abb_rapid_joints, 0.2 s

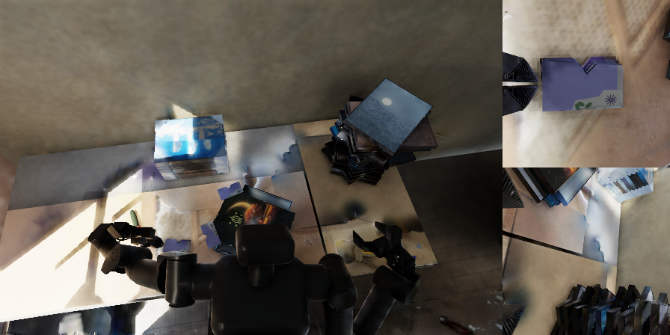R joints 34 -8 -60 -137 -4 41 75, 264 -450 306, 75 30 -59, 36 -93 -2, 103. L joints -23 48 -10 -16 -33 -67 -67, 237 476 29, -7 -47 -88, -99 14 0, 4. Camera -101 36 1538, 46 -1 -89, 1 -100 1
T_ROB_R: MoveAbsJ [34.0,-7.9,-59.6,-137.0,-4.4,40.6,74.6], vmax, fine, tool0;
T_ROB_R: g_MoveTo 103.0;
T_ROB_L: MoveAbsJ [-22.8,48.1,-10.3,-15.5,-33.0,-67.4,-67.1], vmax, fine, tool0;
T_ROB_L: g_MoveTo 3.6;

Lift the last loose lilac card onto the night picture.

T_ROB_L: MoveAbsJ [-24.8,46.8,-9.5,-12.0,-36.0,-69.8,-66.8], vmax, fine, tool0;
T_ROB_L: g_MoveTo 3.5;
